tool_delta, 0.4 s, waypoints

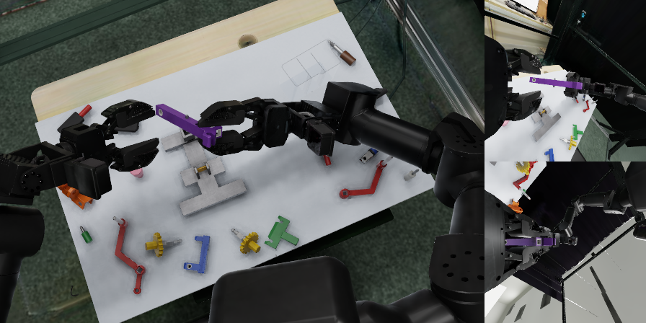R -59 801 289, -89 -37 -27, 6 -67 74, 20. L -157 809 298, 69 53 49, 7 63 -77, 44. Camera 1046, 1 96 28, 100 -1 0

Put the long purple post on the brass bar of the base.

R500500500500500500480 L507497512494509514501
